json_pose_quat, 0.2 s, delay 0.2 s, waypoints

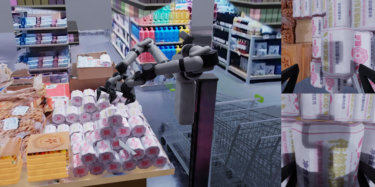R 488 -129 172, 38 25 -89, 90 12 42, 81. L 408 257 331, 44 -39 -81, -89 -10 -45, 90. Camera 457 1796 928, -10 -93 -34, -99 11 0
{"right": {"position": [0.488, -0.129, 0.172], "rotation": [0.067, 0.624, 0.745, 0.226], "gripper": 0.081}, "left": {"position": [0.408, 0.257, 0.331], "rotation": [0.020, -0.671, 0.672, -0.312], "gripper": 0.090}}

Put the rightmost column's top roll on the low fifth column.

{"right": {"position": [0.490, -0.129, 0.176], "rotation": [0.067, 0.624, 0.743, 0.231], "gripper": 0.070}, "left": {"position": [0.406, 0.259, 0.329], "rotation": [0.018, -0.675, 0.671, -0.306]}}
